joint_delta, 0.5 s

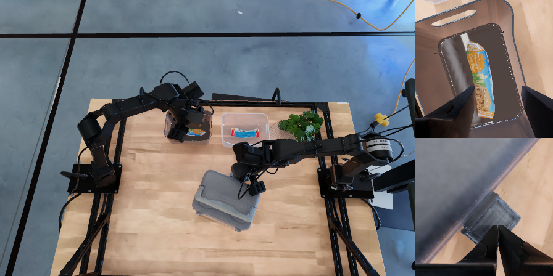R joints -1 94 68 -37 -2 -23, 7 -65 124, -3 45 -89, 93 33 13, 0. L joints 35 105 87 -62 7 52, 196 128 129, 0 -21 -98, -95 31 -6, 39. Camera -253 37 1066, 39 2 -92, 2 -100 -1

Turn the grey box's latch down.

R502505488515503500500 L436375414560523474495
